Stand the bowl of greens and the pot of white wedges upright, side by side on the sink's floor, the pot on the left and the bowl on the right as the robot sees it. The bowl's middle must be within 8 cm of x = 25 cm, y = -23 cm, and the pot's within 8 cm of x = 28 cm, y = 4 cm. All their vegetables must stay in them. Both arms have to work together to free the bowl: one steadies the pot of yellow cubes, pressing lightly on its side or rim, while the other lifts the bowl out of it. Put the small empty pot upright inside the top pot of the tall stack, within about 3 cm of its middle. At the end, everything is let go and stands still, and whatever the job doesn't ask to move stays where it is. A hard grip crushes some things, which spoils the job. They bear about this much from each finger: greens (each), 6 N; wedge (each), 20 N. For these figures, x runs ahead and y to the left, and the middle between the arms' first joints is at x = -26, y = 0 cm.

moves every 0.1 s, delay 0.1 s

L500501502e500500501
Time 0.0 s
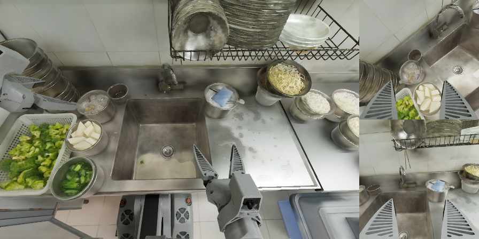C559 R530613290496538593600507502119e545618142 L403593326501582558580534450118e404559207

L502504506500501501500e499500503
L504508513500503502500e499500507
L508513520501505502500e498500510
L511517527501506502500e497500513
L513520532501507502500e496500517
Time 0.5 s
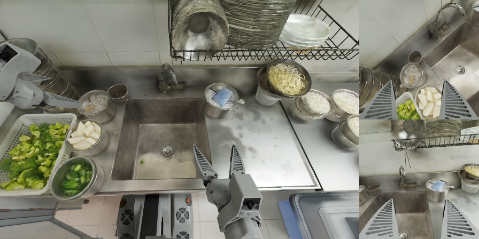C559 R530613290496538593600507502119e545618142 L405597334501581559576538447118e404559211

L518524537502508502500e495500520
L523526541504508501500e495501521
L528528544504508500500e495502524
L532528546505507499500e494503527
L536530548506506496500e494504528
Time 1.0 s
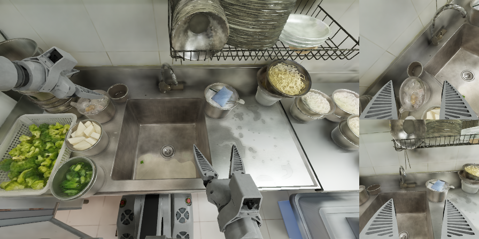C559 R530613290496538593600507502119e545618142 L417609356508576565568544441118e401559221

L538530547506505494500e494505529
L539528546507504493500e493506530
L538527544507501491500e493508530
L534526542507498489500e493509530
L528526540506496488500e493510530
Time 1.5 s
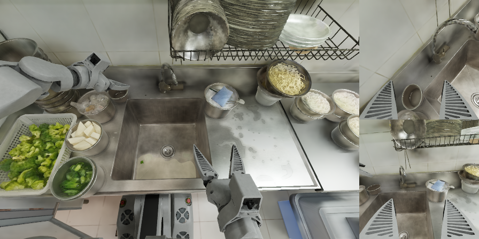C559 R530613290496538593600507502119e545618142 L435621381519564575572542445118e398563236

L522526537505493487500e493511529
L514526533505490487500e493512528
L505528530503487487500e492513527
L497531526501485487500e493514527
L488534521500484488500e493514525
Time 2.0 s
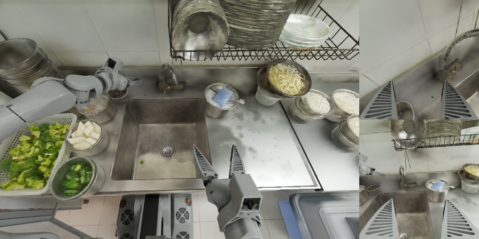C559 R530613290496538593600507502119e545618142 L439633398516552584589528465118e394568249

L482537515499483490500e493514522
L478538510498483491500e494514521
L475539505497483492500e494514519
L474538501496483493500e495513517
L475536497495485495500e496512515
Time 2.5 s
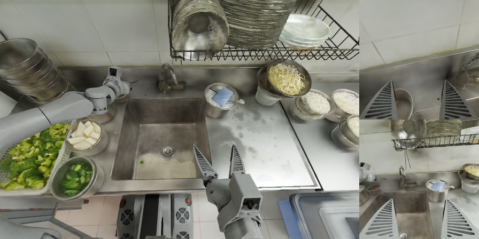C559 R530613290496538593600507502119e545618142 L427651402498553585599513495118e391575259

L478532494496487496500e496510512
L482527494496490497500e497508509
L487521494497493498500e498506507
L492511496498495499500e498504504
L498505498e499502502
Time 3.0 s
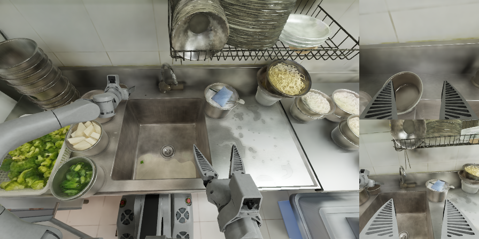C559 R530613290496538593600507502119e545618142 L419662400486558580599510510118e390578263

L499502500
hold
hold
hold
L500506501500500499460
L500510503500500499460
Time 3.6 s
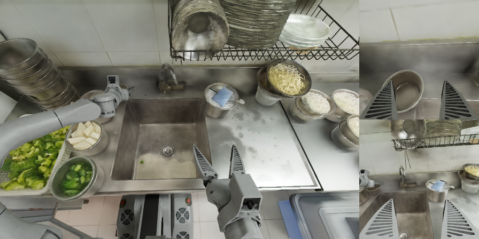C559 R530613290496538593600507502119e545618142 L418663400486558580599509511099e390579264

L500512505500500500460
L499512506500500500460
L500512507500500500460
L499511507501500500475
L499511507501500500491
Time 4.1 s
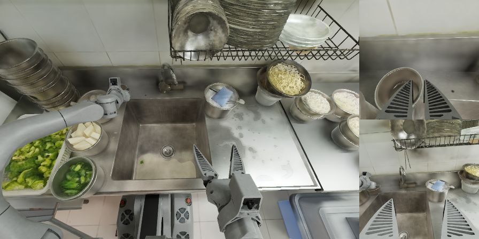C559 R530613290496538593600507502119e545618142 L418669402486559580599508511020e390582267

L500512506
L499511507
L499510507
L500506505500500501482
L500502502500500501482
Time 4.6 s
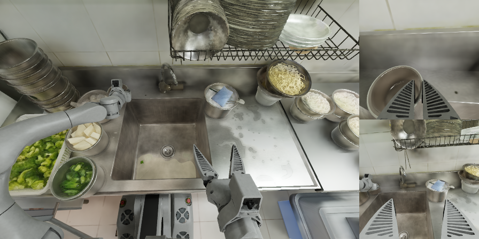C559 R530613290496538593600507502119e545618142 L418673405486559580599508511003e391584270

hold
hold
L500500500
hold
L504488505
L508475510
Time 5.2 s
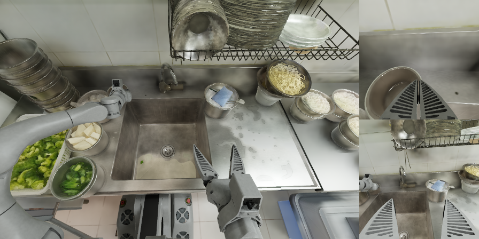C559 R530613290496538593600507502119e545618142 L418672406486559579599509511003e392584270

L508457510
L505446507e502490490
L501439503e498487487
L494442499502500499497
L491441494503500499497
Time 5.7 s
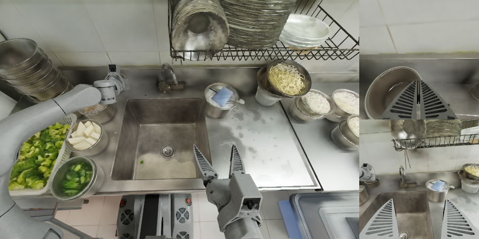C559 R530613290496538593600507502119e545618142 L420648408486559580599509511003e394579265

L489441490503500499497
L486441487504500498497
L484442485505500498497
L483443483505500498497
L484443483505500498497
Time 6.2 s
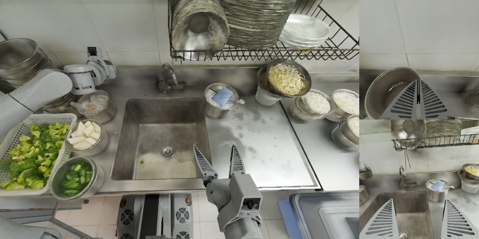C559 R530613290496538593600507502119e545618142 L413621401487554583599507511003e389572254

L484443483505500498497
L483443483505500498497
L483443483505500498497
L484443483505500498497
L484443483505501498497
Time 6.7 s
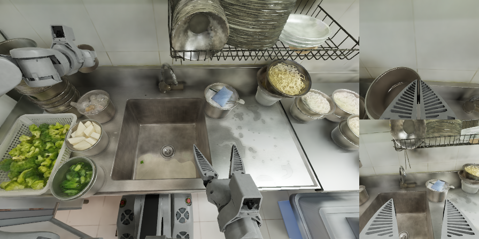C559 R530613290496538593600507502119e545618142 L404595393488548587599504512003e385567243

L484444483505501498497
L477446485505500499497
L471449487504500499497
L463456490
L458461492
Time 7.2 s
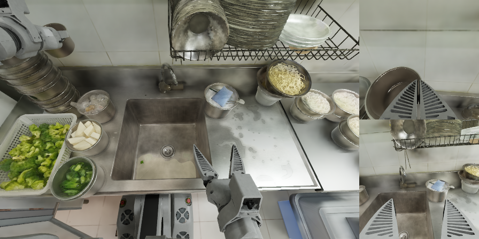C559 R530613290496538593600507502119e545618142 L391570385489543590599502511003e385565238

L463471494
L471480496
L486490498
L498497500
L502499500
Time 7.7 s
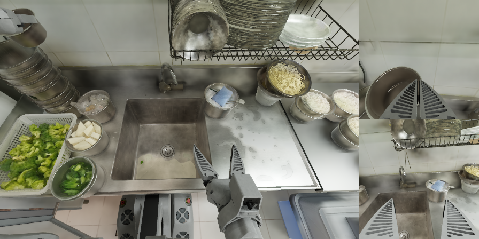C559 R530613290496538593600507502119e545618142 L379561383489543590599501511003e390565240

hold
hold
L500498500
L500498500
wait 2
R496501501502496498500 L493499499500499500507
R492502503503492496500 L488500498
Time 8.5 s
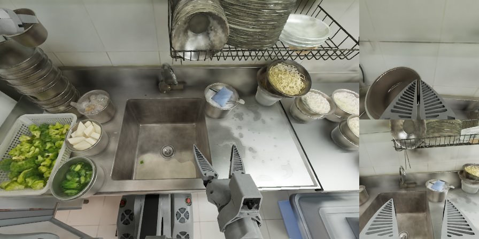C559 R530613290495537593600505504119e547620143 L378561383489542590599501512003e389565240

R491500503503493498500 L491502498
R489499504504491497500e514515504 L490502498500500499500
R489500505506488495500e523522508 L487503498500499499500
R489500504505490497500 L488502498
R487499505506489497500 L488501498499499499500e504499500
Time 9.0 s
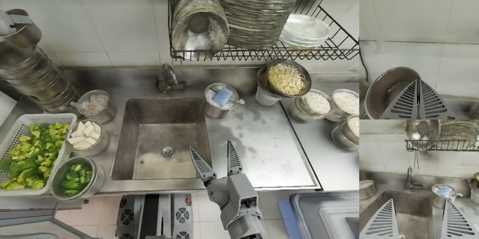C559 R525614292482532593598498520119e557628146 L373561382489542590599500512003e387565239

R487499507507488496500 L486501498e506499502
R486498504506490498500 L491503499
R487498504506489498495 L491502498500499499500
R488499507508487497495 L487502497
R486498505507490498495 L490501498e503499500
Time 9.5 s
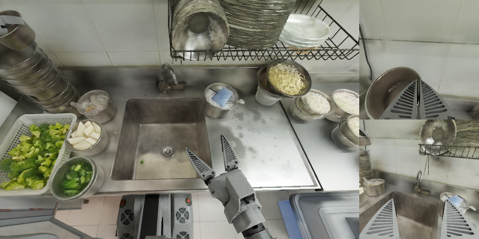C559 R521615295466523591592490537114e569641155 L367562381488543590599499514003e388565240

R485496504507490499494 L489502498e506499501
R487499507508488499494 L494496497500500499500
R487498504507490499494 L495497498
R486496503508490499494 L491503499e498501502
R487498506509489499494 L488505499e496501500
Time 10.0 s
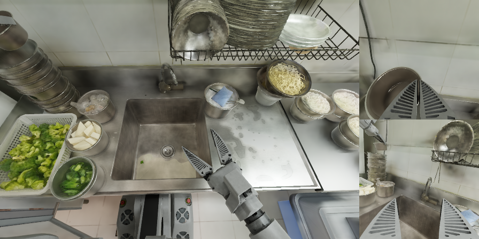C559 R516616298451514586585484551102e575654164 L362561380487543589599498515003e389565240

R487497503508491499494 L489505499499499499500
R487497502508491499494 L489504498
R487499505510490500494 L489505498499499498500
R488497503508492500494 L489505498
R487495501509492499494 L489507499
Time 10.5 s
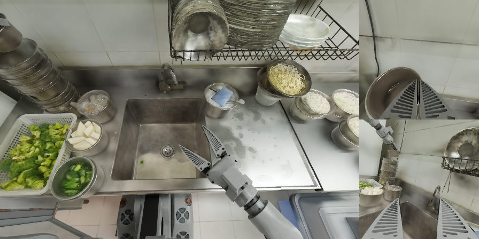C559 R510616300438503578576476561091e577667172 L356562379487543589599496517003e388566241

R487499504511491499494 L488509499499499499500
R489497502510493500494 L490506499e502501502
R489496501510494499494 L493508500499500498500e503501503
R487498503512493499494 L499502500500500498500e498501501
R489497502510494499494 L495509501
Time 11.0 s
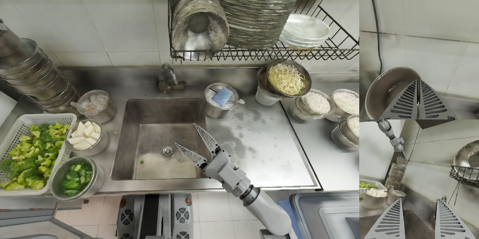C559 R505618303429491569567464565078e576676178 L351566378486545588598494518003e386566241

R490496502511494499494 L496513501498500498500
R488499504513494498494 L497513501498500497500
R490496502511496498494 L497512501
R491496502511496497494 L497514501498500498500
R490498504514496496494 L498515502499500497500
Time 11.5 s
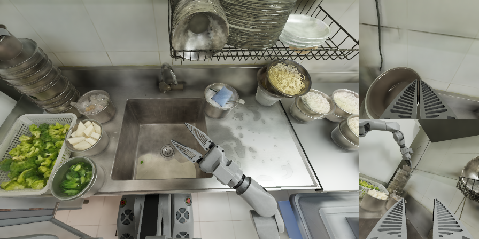C559 R500618305423481561561451562066e575683185 L349571379488548587598491519003e384567240

R491497503511497497494 L499511502
R491495503511497497494 L499511501499499498500e498500499
R490498505514497495494 L499513501498499497500e499501501
R493496503512498496494 L502507501
R492494503512499496494 L500512502498500498500
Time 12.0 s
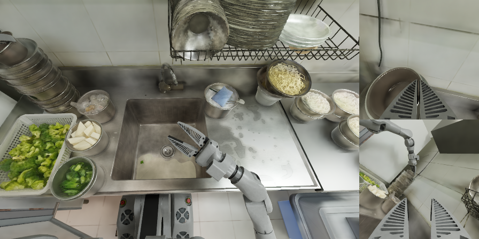C559 R495618307418474552554435553054e576687193 L348577379488550586597488521003e381567239

R490496505514499495494 L500515503498500497500
R492495503511499496494 L500513502
R492495503511499496494 L499514502498500498500
R490497504513498494494 L499514502497501498500
R492495502511498495494 L499513502497501498500
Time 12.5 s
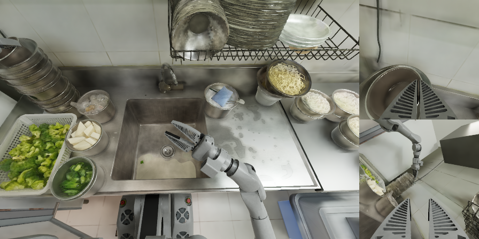C559 R491618310415471545547421539042e577688202 L347582380490552585597485520003e379568241

R491495502512499495494 L500514502496500499500
R489496503514498494494 L501516502496501498500
R492495501511498496494 L502514502497501499500
R491494502512498495494 L501513502497500499500
R487496503515498492494 L502514502497501498500
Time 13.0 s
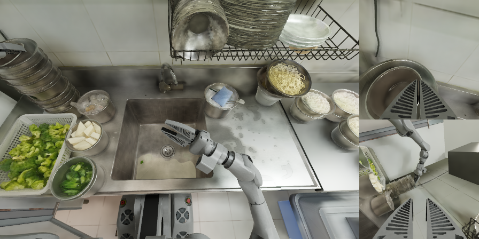C559 R486617312412470536539411523030e579686213 L346588381491557582596484521003e381570246

R492494501510499495494 L503510502
R492493500510498495494 L502508501
R488496503514498492494 L503507500e492497489
R491494501510498494495 L502503500
R492492500510498494500 L500501500500500500514
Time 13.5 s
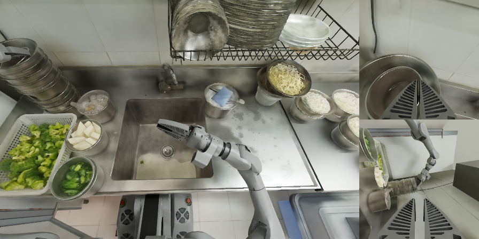C559 R481616313408474528529404506019e581681224 L347592381493558581596483520003e380571247

R489494502513497493500 L501501500500500500511
R492493500510498495500e499495523 L501501500500500500506
R492490499511498494500e498495525 L500501500
R490490502513498492500
R494488500511498494500 L501501500
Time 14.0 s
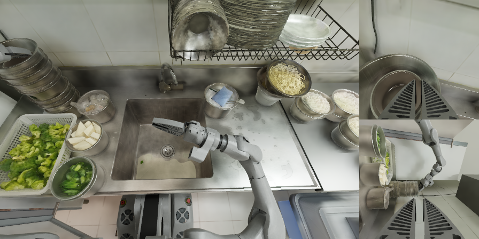C559 R476615315404480520518402489018e581676235 L347592381493558581596483521012e380570246

R495489499509498495500e496496523 L501496497500501503500
R493492500509498494500e493500526 L501490495501503507500
R493487499510498494500 L502486493501504508500
R496489499508499496500 L504489495501503505500
R496491500507499496500e493499520 L506490495500503507500
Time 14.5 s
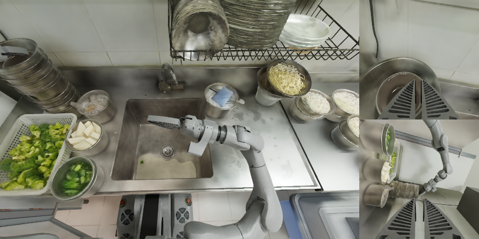C559 R473611315402486515510403476018e580672246 L347589379491557582598491517012e380569242

R494493500507499495500e491500524 L506488494500504509500e507493489
R494488498508498495500 L509486493501505510500
R495491499507498495500 L506488493501504508500
R493487499510499493500 L509485492501506511517
R490486499512498491500 L511484491501508516517
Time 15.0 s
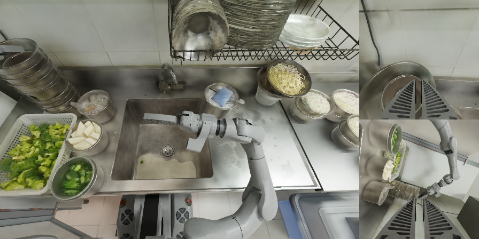C559 R470609316401494512502406466018e576668257 L348583376487555582599508510020e382566236

R490481497513498490500e486478535 L517482490502509518540
R490478497513498490500e485476534 L517481490502509517540
R490478494512497491500 L515483490502508515540e504493476
R491479493512498491500 L513485491502506514540
R495485494507499495500 L508489494501504509540
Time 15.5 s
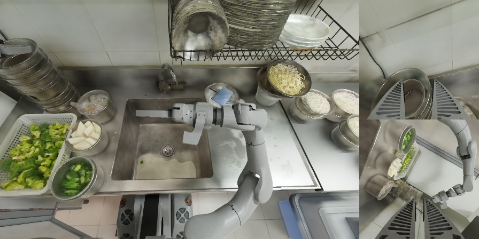C559 R465602316401510509487416448018e571658270 L355576371484550585593536497088e383563226

R499491496503499499500 L504495498500501503532
L500499500500500500517
L500501500500500500506
hold
hold
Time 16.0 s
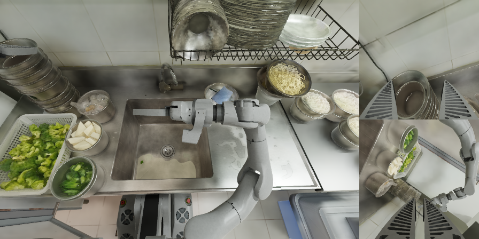C559 R465600315401510509487417446018e569655272 L356575371484549585592538496118e384562224

hold
hold
R497500500e499500501
R489497501500498500500e494498508
R478493502499496500500e486494516
R466487501499495500500e478490524
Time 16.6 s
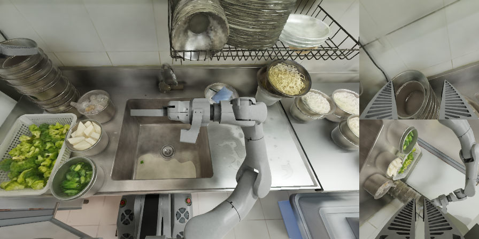C559 R460600314401511505488417446018e565653276 L356575371484549586592538496118e383562224

R452485499499494498500e470484530
R438486493500492496500e462476533
R426489484501490493500e455466533
R416494475502490489500e449457530
R410503467505491485500e443449524
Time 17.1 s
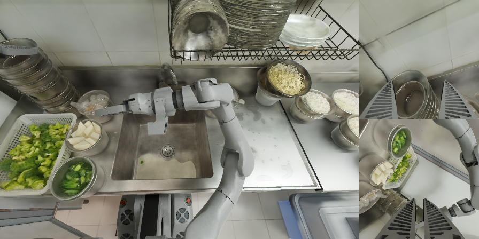C559 R428598309403523490486417446018e546640289 L356575371484549586592538496118e383562224

R407516460508492481500e439443516
R410530458511495477500e436439507
R418543461514497475500e436438496
R431554468517500474500e438441486
R445561481520503473500e441445478
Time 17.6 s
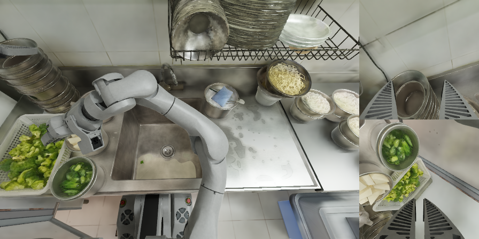C559 R386620291422562491460440431018e517614291 L356575371484549586592538496118e383562224

R460561495522505474500e445451472
R475556508523506477500e451459468
R487547519523507480500e459467468
R495535526522507483500e465474470
R500523526519506487500e472481474
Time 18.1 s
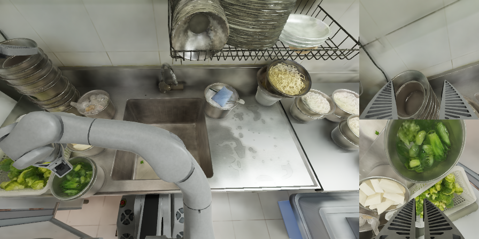C559 R377649297454584528437491423018e495595278 L356575371484549586592538496118e383562224

R502513522515505491500e480487480
R501505515509503495500e488493487
R499500507504502498500e494497494
R498499503
R499499500
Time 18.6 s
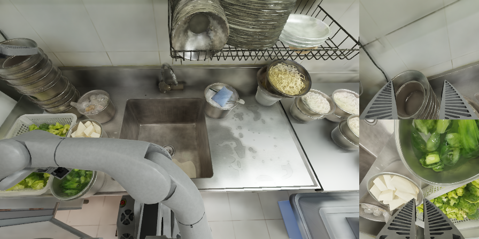C559 R377653303463583542433507426018e487591271 L356575371484549586592538496118e383562224

hold
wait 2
R497504502
R494509504
R492514505
R492514504500499501500e498500499
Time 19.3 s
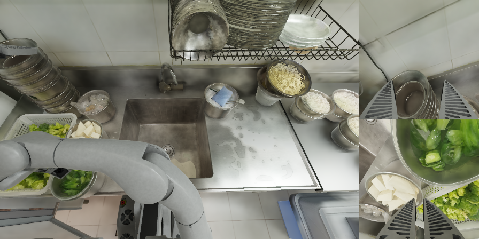C559 R376655304463583542432508427018e486592271 L356575371484549586592538496118e383562224

R492514504e499500499
R493510505
R493511505
R493512506
R494513506
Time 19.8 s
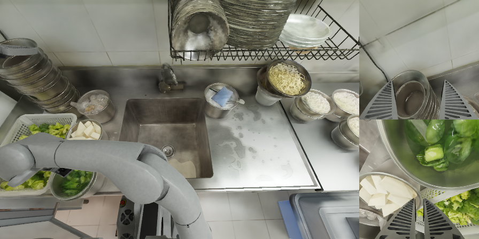C559 R373661307463583542433507426018e485593271 L356575371484549586592538496118e383562224

R494513506
R496508504500500501481
R499503503500500501481
hold
hold
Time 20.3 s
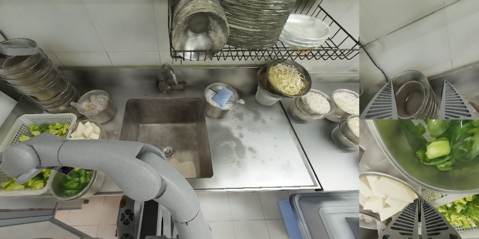C559 R372664309462582542433507426002e484595272 L356575371484549586592538496118e383562224

R500501501
hold
R501492501e499503501
R502483501e498500499
R514472503500499500498
R527466504500498500498
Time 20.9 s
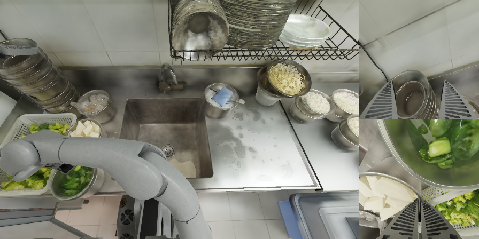C559 R374660309462583541433506426002e487594273 L356575371484549586592538496118e383562224

R538463507501497500498
R542464508501496501498
R544464508501496501498
R544463509501496501498
R544463508501496501498
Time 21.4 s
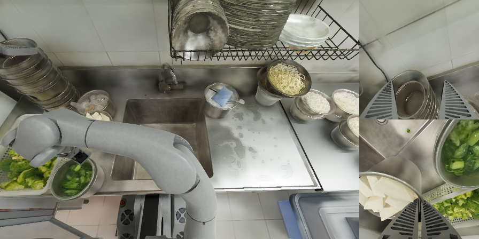C559 R395645313460583538438506422002e504588275 L356575371484549586592538496118e383562224

R544464508501497501498
R542465508502497501498
R540466506501496501498
R531473505501497501498
R523479505
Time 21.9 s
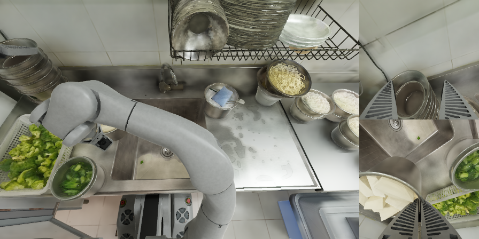C559 R415631317458583536443507418002e519586275 L356575371484549586592538496118e383562224

R510486502
R502491500
R499494498
R499495497
R499495498
R499495498
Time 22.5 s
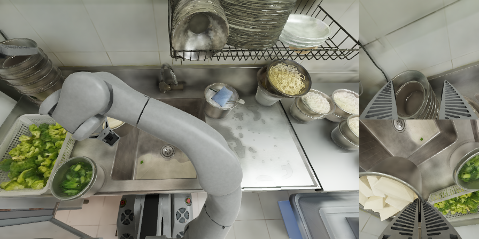C559 R418629318457583537443507418002e522585275 L356575371484549586592538496118e383562224

R499497498
R499498499
hold
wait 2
R501504504e499502502
R503516515500503499498e500505504
